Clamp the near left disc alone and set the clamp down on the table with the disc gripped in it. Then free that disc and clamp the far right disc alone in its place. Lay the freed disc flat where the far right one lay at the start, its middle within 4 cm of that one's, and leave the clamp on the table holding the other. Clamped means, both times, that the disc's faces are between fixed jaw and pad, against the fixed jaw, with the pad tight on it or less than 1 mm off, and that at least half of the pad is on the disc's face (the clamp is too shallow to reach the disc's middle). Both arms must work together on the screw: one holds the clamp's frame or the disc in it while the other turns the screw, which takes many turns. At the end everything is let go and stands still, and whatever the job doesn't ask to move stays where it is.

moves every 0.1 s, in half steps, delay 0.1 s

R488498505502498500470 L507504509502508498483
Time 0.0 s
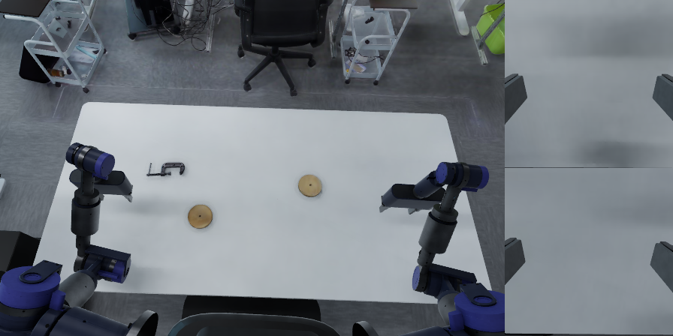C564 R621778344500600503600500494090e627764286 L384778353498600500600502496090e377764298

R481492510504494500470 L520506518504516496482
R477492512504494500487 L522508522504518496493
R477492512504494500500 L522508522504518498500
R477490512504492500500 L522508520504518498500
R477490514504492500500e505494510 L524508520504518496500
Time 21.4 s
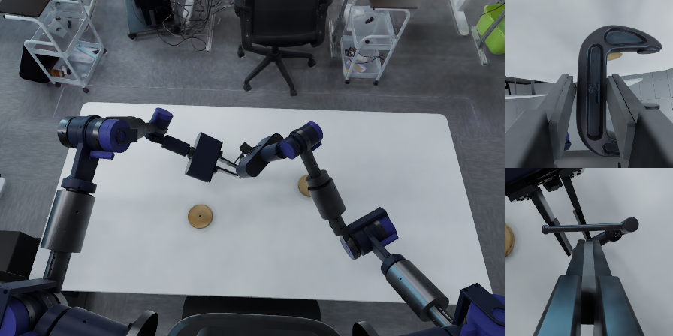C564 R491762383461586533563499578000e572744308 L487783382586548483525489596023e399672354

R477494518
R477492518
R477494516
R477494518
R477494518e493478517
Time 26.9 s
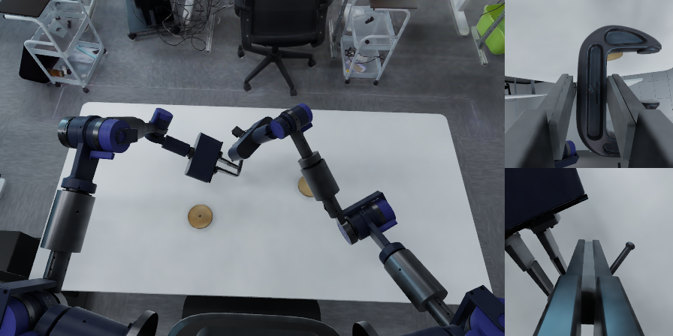C564 R485760397460586532563500578000e569734316 L487783382586548483525489596023e399672354

R514502505
R524504504
R518504502
R517504492
R521504486
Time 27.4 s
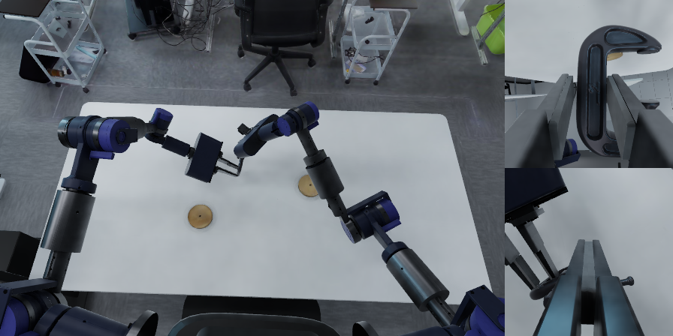C564 R489760398460586533563499578000e572736316 L487783382586548483525489596023e399672354

R523508484
R523508482
R523508482
R523508482e508524481
R523508482e506524481
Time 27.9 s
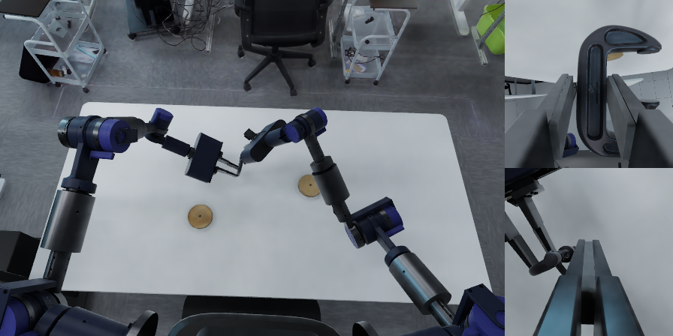C564 R495761394460586533563499578000e575740314 L487783382586548483525489596023e399672354

R519506484
R510506481
R504506476
R502504482
R495504484
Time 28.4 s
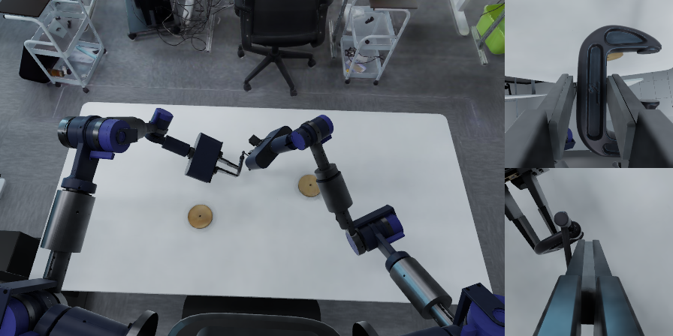C564 R498762390460586533563499578000e576744310 L487783382586548483525489596023e399672354

R484502481
R482502477
R482500475
R482500475
R477500484
